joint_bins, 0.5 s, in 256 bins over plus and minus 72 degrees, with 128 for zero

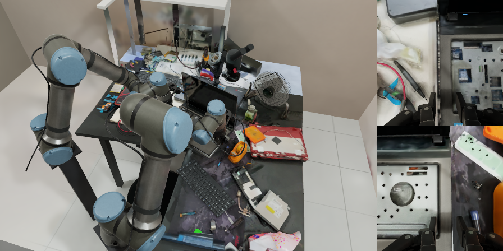R joints -75 -115 -111 -30 89 5, 630 -251 40, 26 4 -96, 18 -98 0, 32. L joints -100 -114 -113 -30 95 -19, 575 71 40, 27 4 -96, 17 -99 1, 32. Camera -89 -786 1112, 46 50 -73, 73 -68 0

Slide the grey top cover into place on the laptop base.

128 138 126 120 128 129 92 127 137 127 120 128 127 94
